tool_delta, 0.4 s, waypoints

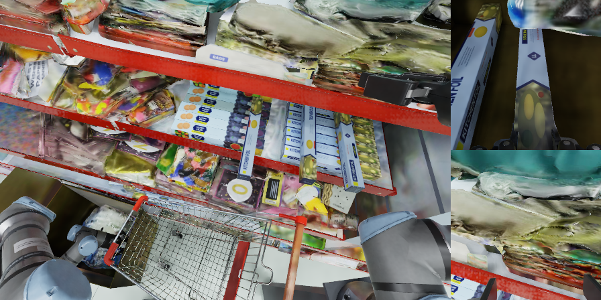R 272 225 275, -11 53 84, 99 3 11, 87. L -480 1377 146, 63 76 -11, 16 1 99, 32. Camera 1675, 5 86 51, 100 -5 0

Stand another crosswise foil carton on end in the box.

L500500500500500500525
